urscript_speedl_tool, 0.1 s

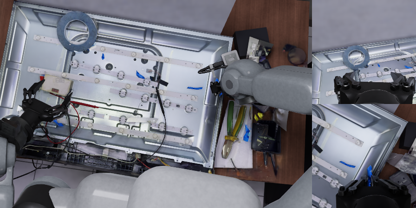R 196 1222 264, -5 99 15, 94 0 33, 12. L -282 1119 241, 35 57 74, 91 -1 -42, 89. Camera 1361, 0 99 17, 100 0 0

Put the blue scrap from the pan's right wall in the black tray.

speedl(in_tool([-0.134, 0.074, -0.007, 0.02, -0.09, 0.18]), a=5) # right
rq_move(233) # right
speedl(in_tool([0.000, 0.000, 0.000, 0.00, 0.00, 0.00]), a=5) # left
rq_move(0) # left
